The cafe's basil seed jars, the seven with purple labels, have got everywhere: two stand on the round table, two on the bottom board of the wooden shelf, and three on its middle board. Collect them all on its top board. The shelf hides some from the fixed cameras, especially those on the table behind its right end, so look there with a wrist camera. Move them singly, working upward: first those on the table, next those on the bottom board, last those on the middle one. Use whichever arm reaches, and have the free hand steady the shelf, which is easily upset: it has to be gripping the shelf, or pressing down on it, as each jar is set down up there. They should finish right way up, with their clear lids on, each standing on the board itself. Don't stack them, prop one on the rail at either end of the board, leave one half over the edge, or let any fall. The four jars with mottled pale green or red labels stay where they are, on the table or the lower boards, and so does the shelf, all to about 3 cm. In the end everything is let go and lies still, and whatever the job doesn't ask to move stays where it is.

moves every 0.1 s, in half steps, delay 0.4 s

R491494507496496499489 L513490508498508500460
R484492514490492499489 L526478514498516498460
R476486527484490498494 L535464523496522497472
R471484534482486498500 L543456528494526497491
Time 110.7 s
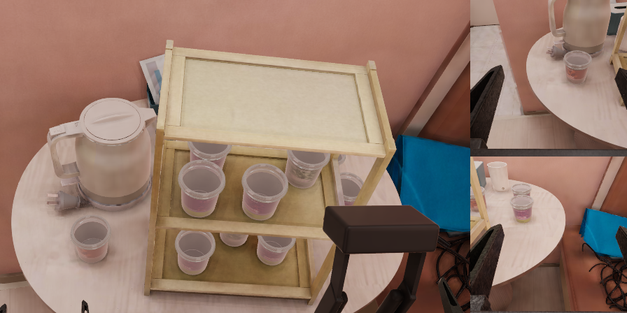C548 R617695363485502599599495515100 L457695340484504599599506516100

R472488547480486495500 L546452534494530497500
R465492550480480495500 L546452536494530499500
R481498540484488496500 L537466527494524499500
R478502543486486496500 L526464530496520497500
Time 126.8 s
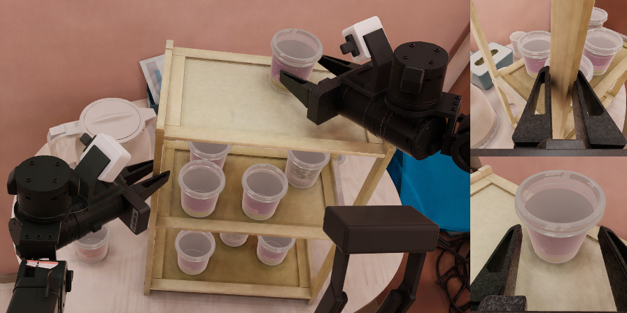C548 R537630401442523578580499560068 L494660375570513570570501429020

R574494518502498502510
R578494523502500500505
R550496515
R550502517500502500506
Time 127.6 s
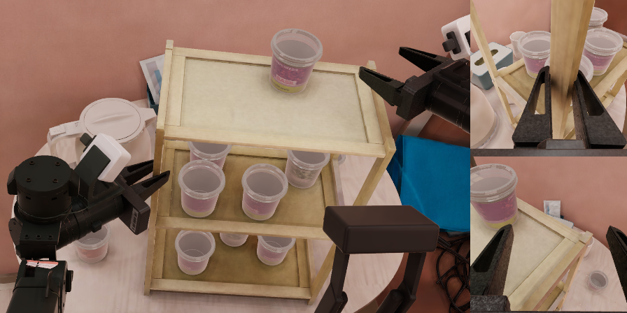C548 R563624401437519575577500564084 L494660375570513570570501429020

R558542534498500498500
R548550533496498497500
R542558534496498497500
R538568535496496497500
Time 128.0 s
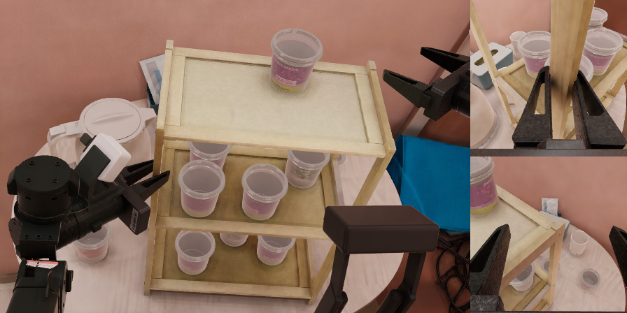C548 R572626405434518573575500567088 L494660375570513570570501429020

R525548526
R521550523496498499500
R519558523498494498500
R527572528496496497500
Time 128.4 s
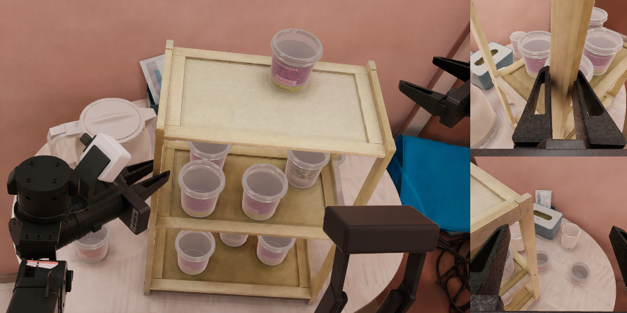C548 R582636411432520571572499569088 L494660375570513570570501429020

R517554521494498499500
R516554518494498499500
R515558520498494498500
R519572523498494498500
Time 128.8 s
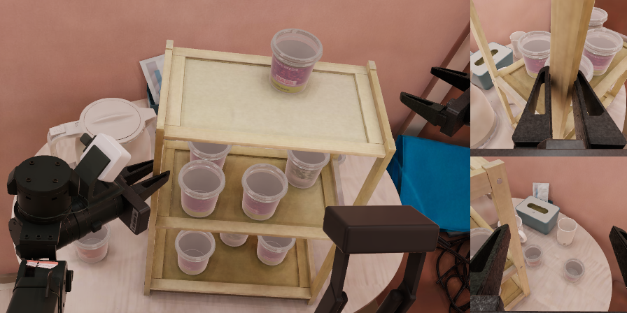C548 R587646416430520569570498572088 L494660375570513570570501429020

R514558518494498499500
R512554516496498499500
R512556516500494500500
R517572521498494500500
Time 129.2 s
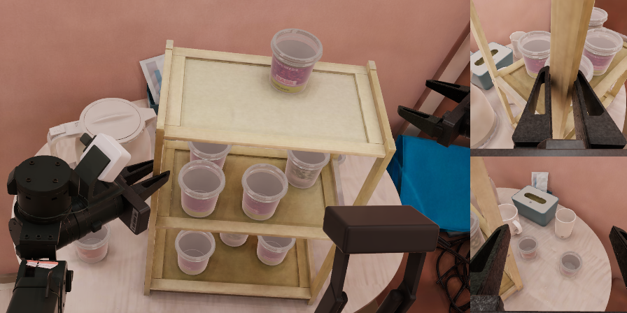C548 R590656420428522566567497574088 L494660375570513570570501429020

R514560516494496499500
R510556513
R510558513500494500500
R514574516498494500500
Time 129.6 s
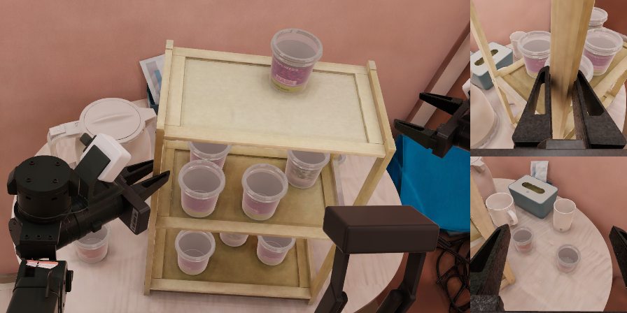C548 R592667424426523563565497576088 L494660375570513570570501429020

R512558514494498499500
R507554511496496499500
R506558513
R510576517498496500500
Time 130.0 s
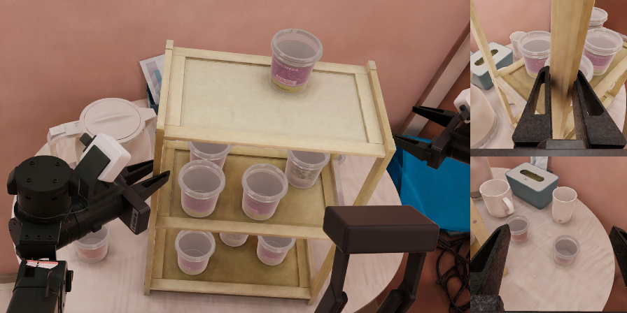C548 R594678427424524561562497578088 L494660375570513570570501429020

R507560509494496499500
R505554511496496499500
R502558514500494500500
R504576519
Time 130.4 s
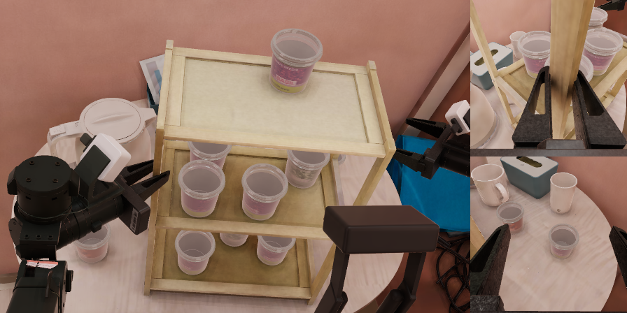C548 R596689430423525559560497580088 L494660375570513570570501429020

R503556508
R499552510498496500500
R494556515
R493576521498496500500
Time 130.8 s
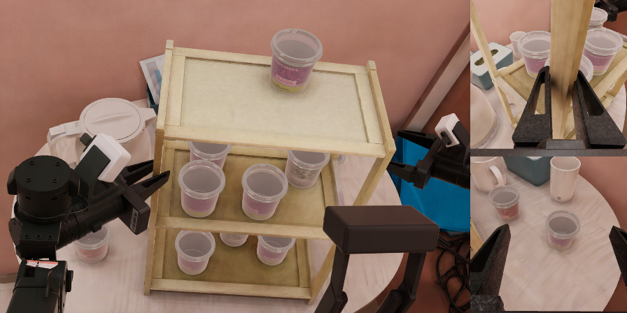C548 R597701433421526556557497582088 L494660375570513570570501429020

R494552511
R486548512498496502500
R479550519
R479558519498496500500
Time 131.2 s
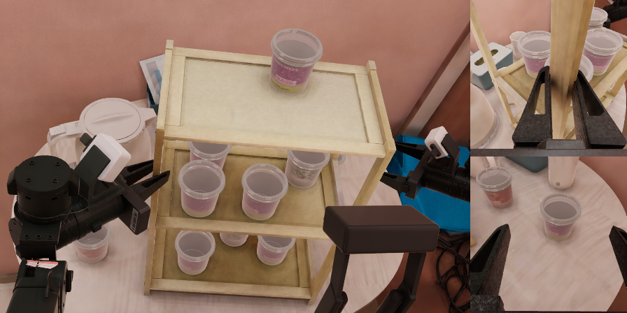C548 R597712436420526555556498583088 L494660375570513570570501429020

R478550517
R478534517
R478526515
R482522512
